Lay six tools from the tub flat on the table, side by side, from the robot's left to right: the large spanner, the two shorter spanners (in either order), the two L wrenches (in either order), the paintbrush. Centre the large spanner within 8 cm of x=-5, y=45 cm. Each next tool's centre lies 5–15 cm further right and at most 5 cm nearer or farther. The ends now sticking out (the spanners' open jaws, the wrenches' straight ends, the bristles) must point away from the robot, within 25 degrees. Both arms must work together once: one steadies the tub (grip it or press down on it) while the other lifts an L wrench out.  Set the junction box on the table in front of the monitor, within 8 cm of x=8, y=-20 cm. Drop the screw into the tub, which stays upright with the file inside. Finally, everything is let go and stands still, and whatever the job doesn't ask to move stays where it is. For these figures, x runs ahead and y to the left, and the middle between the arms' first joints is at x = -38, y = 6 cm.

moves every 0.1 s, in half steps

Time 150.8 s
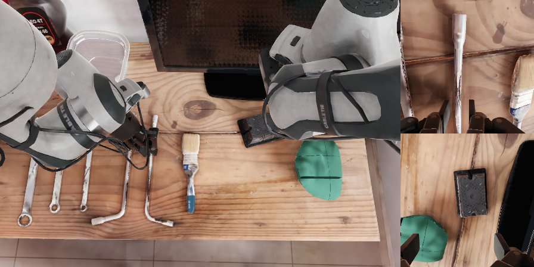C572 R547673321500600500483500599089e559523240 L463716308536590477593462499027e429551276

hold
hold
L496500503
hold
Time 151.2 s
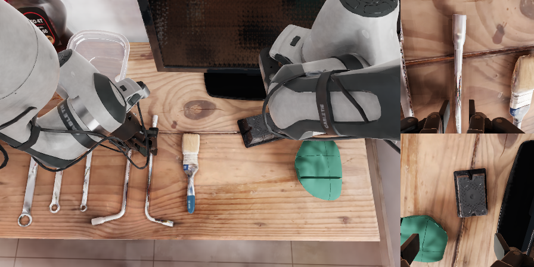C572 R547673321500600500483500599089e559523240 L464716308536590477593462499027e429551275

hold
hold
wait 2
L492454503
L487406504500500502500
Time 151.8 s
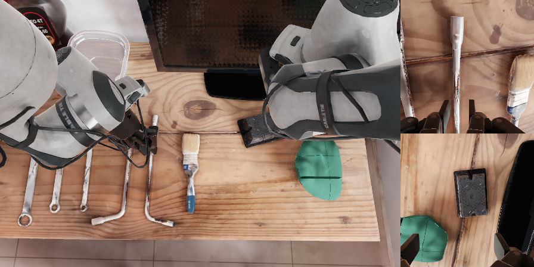C572 R547673321500600500483500599089e559523240 L463711309536590477593462498027e429548272

L474374492505498507540
L468384475508498515540
L466400463509498519540
L467396469511498518540
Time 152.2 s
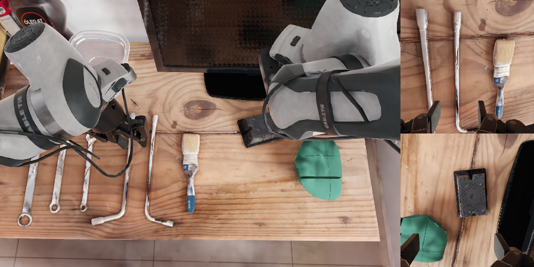C572 R547673321500600500483500599089e559523240 L458687305528595484596471498054e426529249

L463392470513496518540
L460394466513496518531
L462396466511498518521
L462396468511498518512
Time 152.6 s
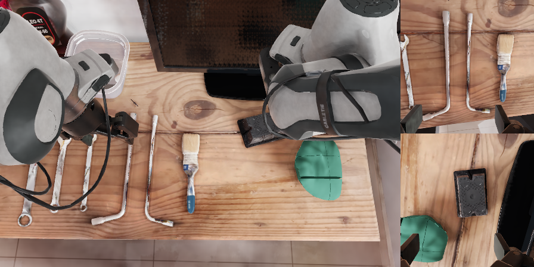C572 R547673321500600500483500599089e559523240 L450664299516598493599483498089e416519221

L459394470511496520500
L460394468513496520500
L462396468513496520500
L462396468513496518500
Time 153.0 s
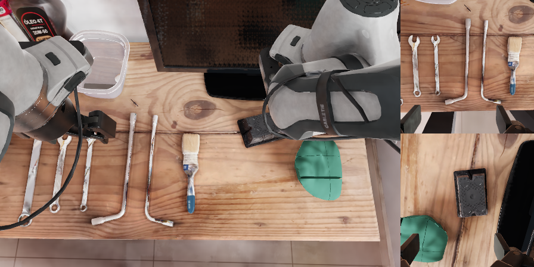C572 R547673321500600500483500599089e559523240 L443641293503600503600497500090e407520192

L477442481506498511500
L491486493
L499516504
L501504506
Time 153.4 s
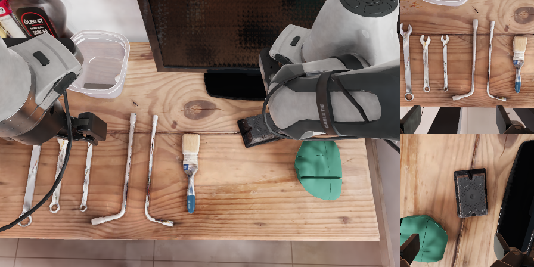C572 R547673321500600500483500599089e559523240 L441637291500600504600500500090e406522184

L498496502
hold
hold
hold
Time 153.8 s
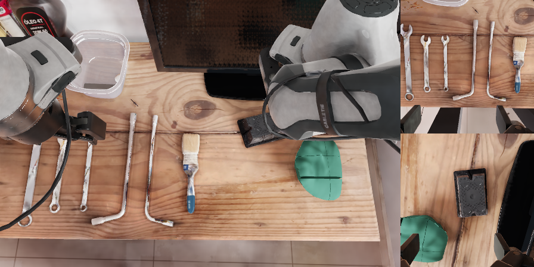C572 R547673321500600500483500599089e559523240 L441636291500600505600500500090e406522184

hold
hold
hold
hold
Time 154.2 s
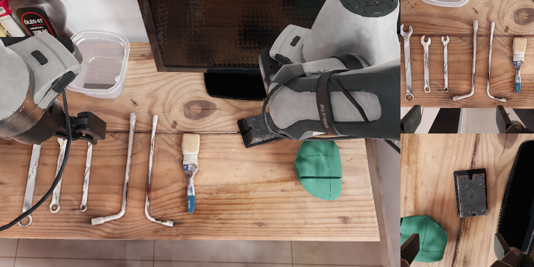C572 R547673321500600500483500599089e559523240 L441637291500600505600500500090e406522184

hold
hold
hold
hold
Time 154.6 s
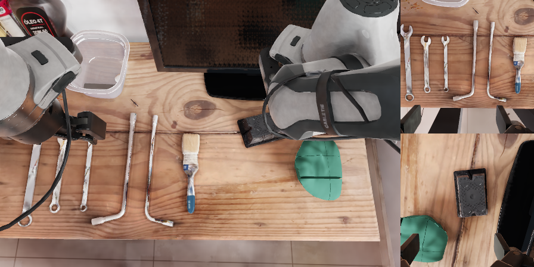C572 R547673321500600500483500599089e559523240 L441637291500600505600500500090e406522184

hold
hold
hold
